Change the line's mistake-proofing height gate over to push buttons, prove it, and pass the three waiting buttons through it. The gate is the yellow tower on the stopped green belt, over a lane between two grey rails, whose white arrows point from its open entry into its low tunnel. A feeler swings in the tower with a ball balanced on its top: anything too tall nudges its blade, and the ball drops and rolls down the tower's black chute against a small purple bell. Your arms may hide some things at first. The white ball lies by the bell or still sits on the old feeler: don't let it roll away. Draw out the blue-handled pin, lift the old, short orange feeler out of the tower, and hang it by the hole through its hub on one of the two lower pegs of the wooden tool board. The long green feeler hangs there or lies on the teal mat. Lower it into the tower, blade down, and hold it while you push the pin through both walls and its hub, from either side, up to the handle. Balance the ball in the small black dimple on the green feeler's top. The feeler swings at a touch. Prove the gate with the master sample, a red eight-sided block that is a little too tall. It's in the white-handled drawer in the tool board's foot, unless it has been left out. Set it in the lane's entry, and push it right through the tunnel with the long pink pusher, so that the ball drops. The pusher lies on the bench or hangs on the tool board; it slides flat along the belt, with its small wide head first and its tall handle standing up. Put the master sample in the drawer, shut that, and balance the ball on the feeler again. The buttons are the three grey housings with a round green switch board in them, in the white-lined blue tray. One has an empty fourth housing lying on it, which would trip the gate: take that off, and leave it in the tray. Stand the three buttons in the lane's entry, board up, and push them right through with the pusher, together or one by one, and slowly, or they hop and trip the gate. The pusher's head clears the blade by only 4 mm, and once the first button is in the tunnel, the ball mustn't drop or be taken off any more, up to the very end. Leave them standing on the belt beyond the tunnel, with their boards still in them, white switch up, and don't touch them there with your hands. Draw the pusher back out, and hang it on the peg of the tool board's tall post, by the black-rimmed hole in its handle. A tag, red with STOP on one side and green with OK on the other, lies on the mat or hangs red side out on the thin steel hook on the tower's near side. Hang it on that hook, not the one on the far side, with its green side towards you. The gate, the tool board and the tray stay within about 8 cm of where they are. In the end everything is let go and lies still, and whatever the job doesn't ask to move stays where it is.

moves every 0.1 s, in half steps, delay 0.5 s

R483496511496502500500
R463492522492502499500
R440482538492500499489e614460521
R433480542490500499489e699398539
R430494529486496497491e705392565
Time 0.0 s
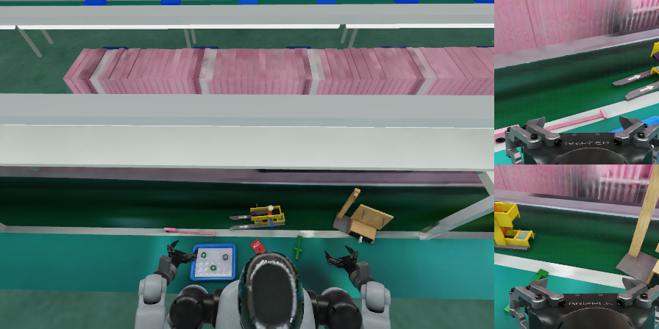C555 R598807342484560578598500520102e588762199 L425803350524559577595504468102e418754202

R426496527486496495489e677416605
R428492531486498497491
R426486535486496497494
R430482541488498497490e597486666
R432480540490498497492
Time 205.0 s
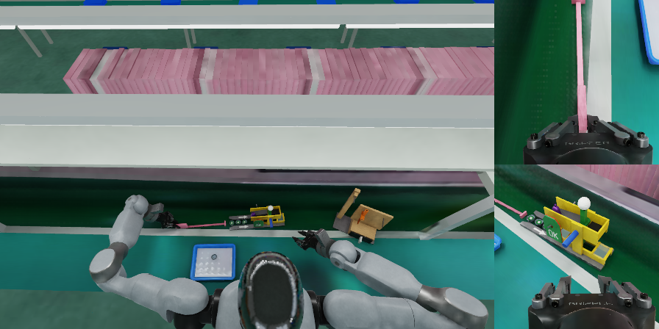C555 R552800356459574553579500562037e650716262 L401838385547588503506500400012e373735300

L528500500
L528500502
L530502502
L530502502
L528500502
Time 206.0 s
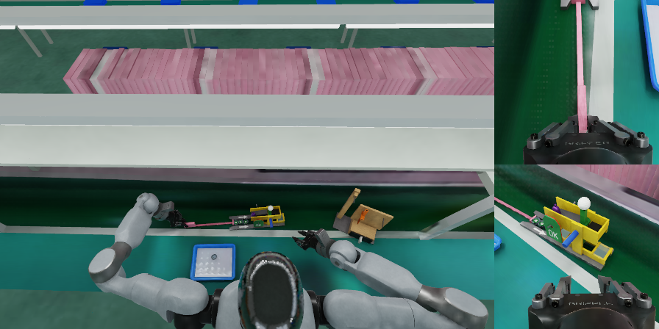C555 R552800356459574553579500562037e650716262 L414836386544590503507500400012e373735300

L530502502
L528500500
L530500502
L530500502
L530500502
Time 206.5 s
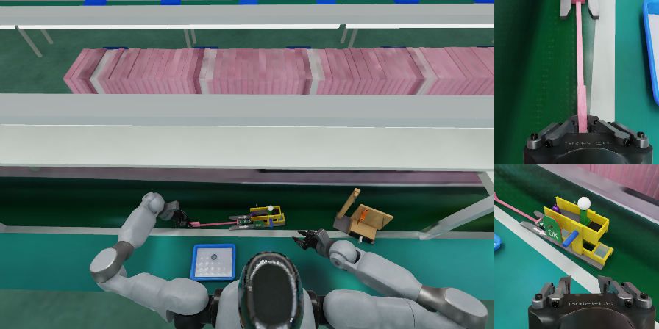C555 R552800356459574553579500562037e650716262 L420836386544590503507500400012e373735301

L528500502
L518500501
L516500501
L516502501
L520502501
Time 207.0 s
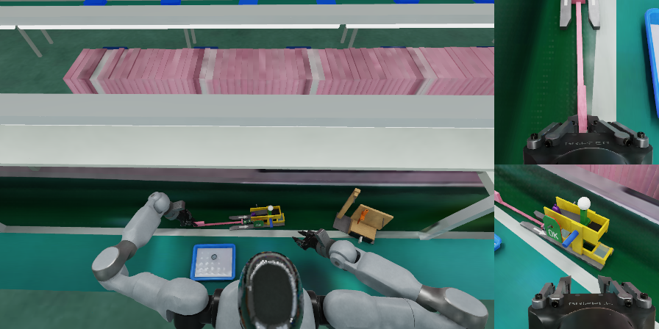C555 R552800356459574553579500562037e650716262 L427836386544590503507500400012e374736302

L514500501
L510500501
L512500501
L514502501
L516500501
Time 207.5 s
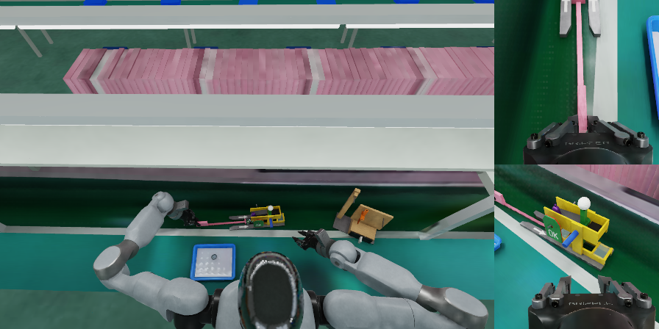C555 R552800356459574553579500562037e650716262 L431836387544590503507500400012e374737303

L510500501
L506500502
hold
hold
hold
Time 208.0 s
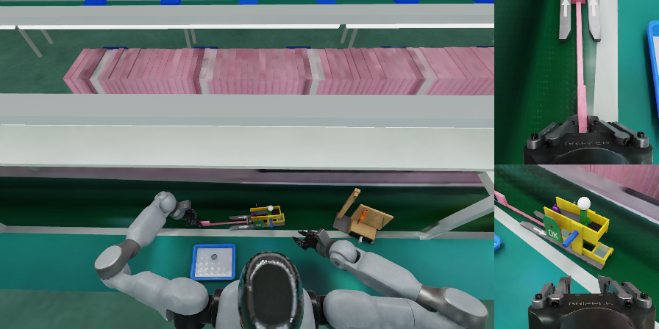C555 R552800356459574553579500562037e650716262 L433836387544590503507500400012e375738304

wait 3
L508500499
L516500499
L522500499500502502490
L522500499
L520500499
L518500499
L520500501
